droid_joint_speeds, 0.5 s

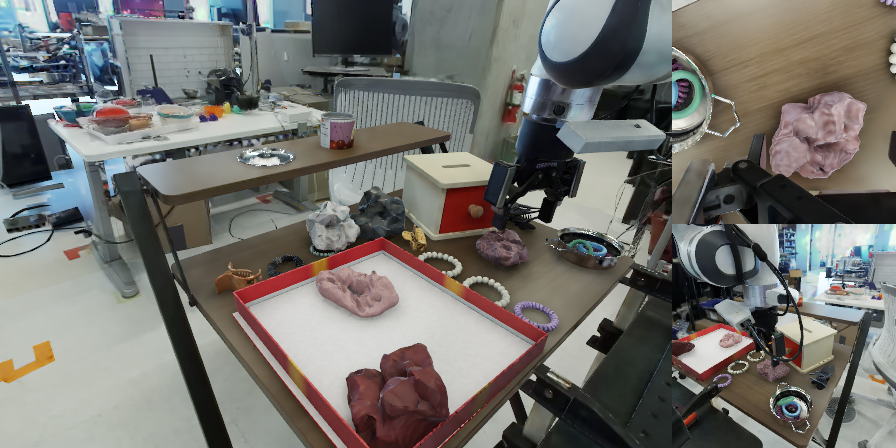R joints -13 31 -2 -128 3 161 1, 522 -133 70, 0 0 -100, 29 96 1, 89. Camera 278 428 336, 69 -55 -46, -61 -79 4

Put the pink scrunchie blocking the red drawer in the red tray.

[0.01, 0.23, 0.00, 0.09, 0.01, 0.14, 0.01, 0.00]
